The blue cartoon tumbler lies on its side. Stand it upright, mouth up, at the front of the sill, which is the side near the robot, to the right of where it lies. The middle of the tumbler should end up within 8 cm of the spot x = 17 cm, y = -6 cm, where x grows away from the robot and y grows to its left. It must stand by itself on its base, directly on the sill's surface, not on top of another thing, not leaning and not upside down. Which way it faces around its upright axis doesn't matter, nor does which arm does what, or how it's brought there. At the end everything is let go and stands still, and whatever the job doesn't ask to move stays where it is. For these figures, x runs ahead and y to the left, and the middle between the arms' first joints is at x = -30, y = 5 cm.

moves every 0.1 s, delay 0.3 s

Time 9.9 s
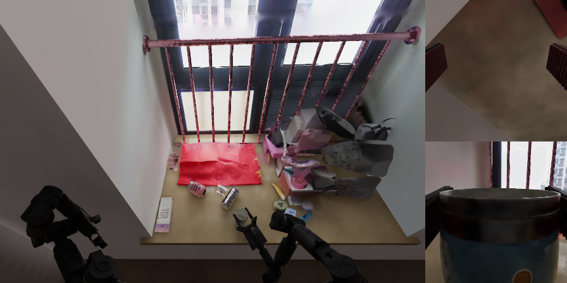C545 R535797390453481586588500548079e597746345 L373733324503600492574493434087e325706321

R500503499
R500503499
R500503500
R500500500
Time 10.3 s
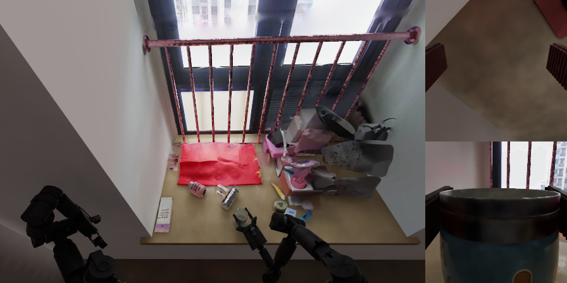C545 R535797390453481586588500548079e597746345 L373733324503600492574493434087e325706321

R500500500
hold
hold
R500501500500500500514
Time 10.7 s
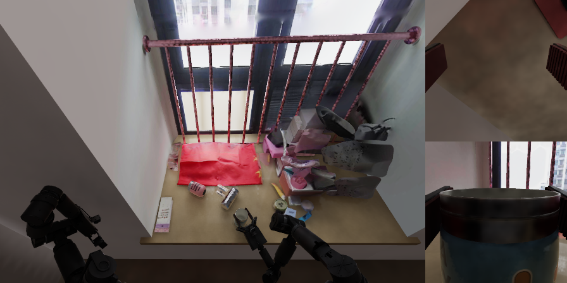C545 R535797390453480586588500548079e597747344 L373733324503600492574493434087e325706321

R500500500500500500508
R500500500500500500507
hold
hold
hold
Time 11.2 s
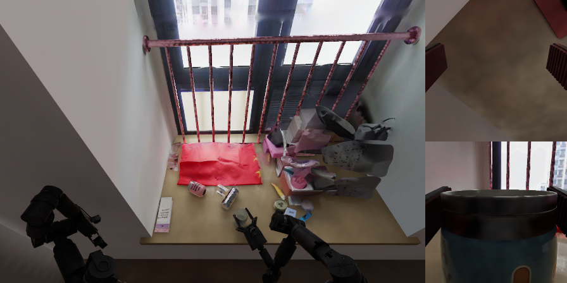C545 R535797390453480586588500548081e597747344 L373733324503600492574493434087e325706321

hold
R502494496
R504488493
R508478486
R511469481
R513465476
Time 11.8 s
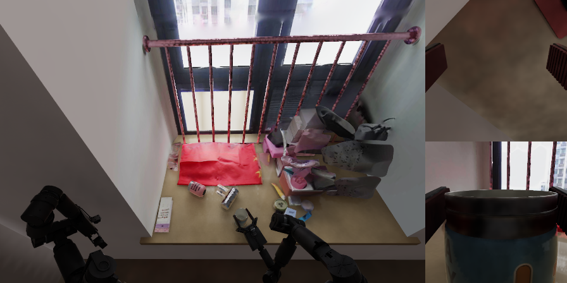C545 R535796389453481586588500548084e597746345 L373733324503600492574493434087e325706321

R514464474
R509478484
R502493495
hold
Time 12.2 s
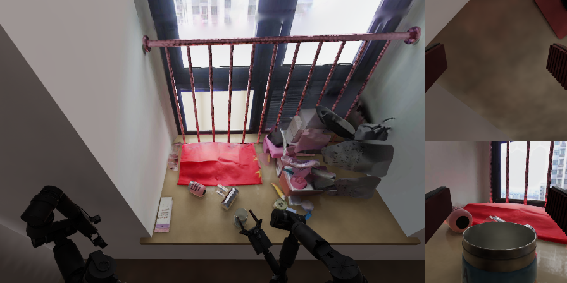C545 R539786381453481586588500547084e597742348 L373733324503600492574493434087e325706321

hold
hold
hold
hold
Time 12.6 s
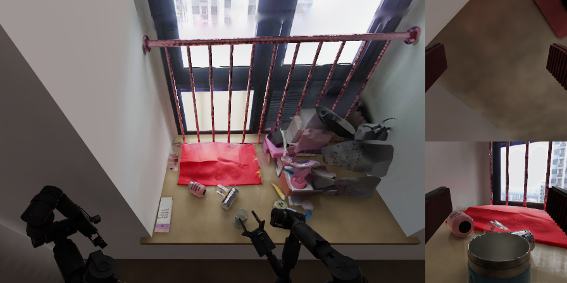C545 R542780377453481586588501548084e596739349 L373733324503600492574493434087e325706321

hold
hold
hold
hold
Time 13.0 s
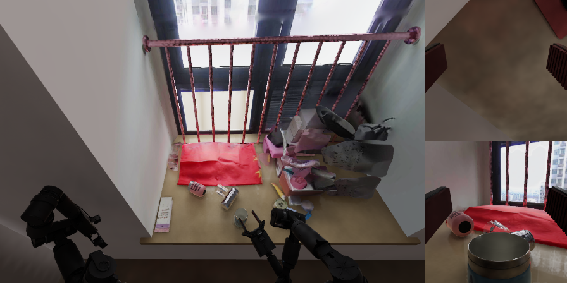C545 R542780377453481586588501548084e596739349 L373733324503600492574493434087e325706321

hold
hold
hold
hold
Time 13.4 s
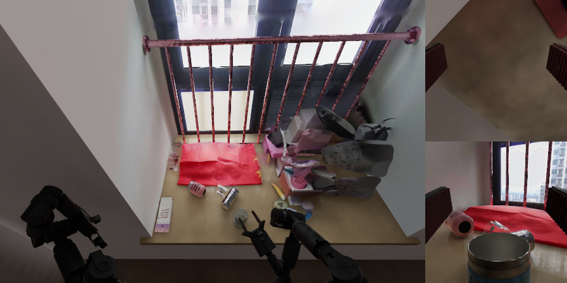C545 R542780377453481586588501548084e596739349 L373733324503600492574493434087e325706321

done
